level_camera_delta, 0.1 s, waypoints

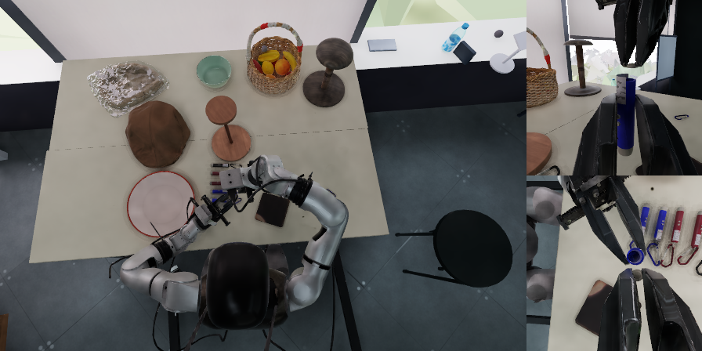R -63 801 206, -48 87 -11, -20 1 98, 7. L -85 836 197, 75 -26 61, 63 1 -77, 12. Camera 989, 1 95 30, 100 -1 0

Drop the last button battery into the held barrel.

R498500499499499501493 L501500500500500500488
